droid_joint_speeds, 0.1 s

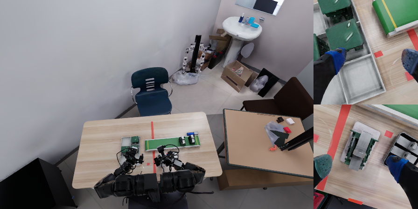R joints 19 35 -61 106 35 -38 -59, 238 -62 108, 38 14 -92, 36 -93 1, 75. L joints -6 -49 50 97 -47 17 13, 291 134 102, 69 -29 -66, -37 -93 2, 76. Camera -148 -29 1396, 57 -1 -82, -7 -100 -3

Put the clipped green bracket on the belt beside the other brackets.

[-0.91, -0.85, 1.10, -0.08, -1.45, 0.00, -0.76, 0.19, -0.01, 0.37, -0.24, -0.06, -0.07, 1.23, 0.35, 0.19]
